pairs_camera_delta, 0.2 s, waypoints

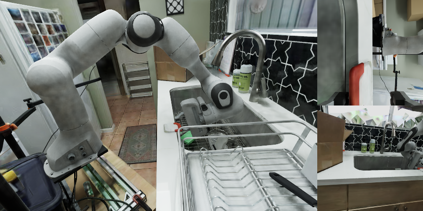R 99 85 732, -93 33 16, -37 -83 -41, 48. Camera 677, -12 -89 -44

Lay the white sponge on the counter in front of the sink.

position x=+18 y=-1 z=+0 rotation rx=+0.0 ry=+0.1 rz=-0.2 grip=+3
